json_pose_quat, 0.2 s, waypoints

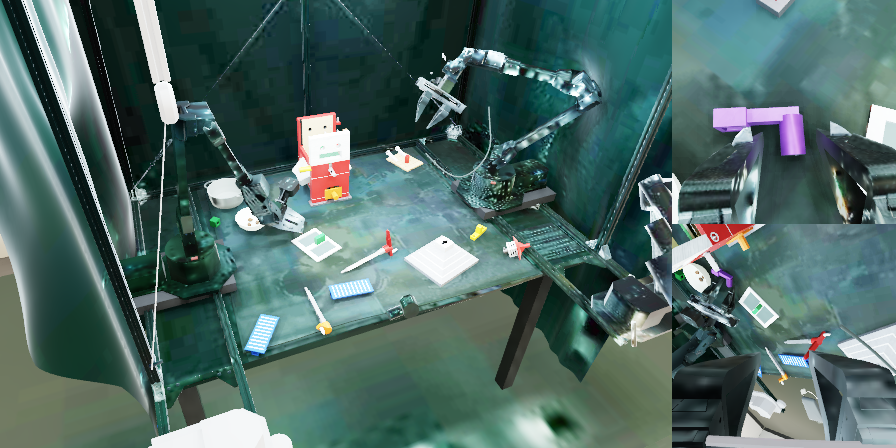R 80 -239 292, -6 59 -80, -49 -72 -50, 33. L 105 166 19, 47 -52 -71, -77 -64 -5, 38. Camera -1021 484 936, 73 -30 -62, -38 -93 0
{"right": {"position": [0.080, -0.239, 0.292], "rotation": [0.296, -0.920, 0.233, 0.106], "gripper": 0.033}, "left": {"position": [0.105, 0.166, 0.019], "rotation": [0.141, 0.833, -0.403, 0.353], "gripper": 0.038}}

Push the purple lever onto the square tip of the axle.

{"right": {"position": [0.080, -0.238, 0.292], "rotation": [0.295, -0.920, 0.234, 0.107]}, "left": {"position": [0.108, 0.162, 0.016], "rotation": [0.141, 0.832, -0.403, 0.356]}}
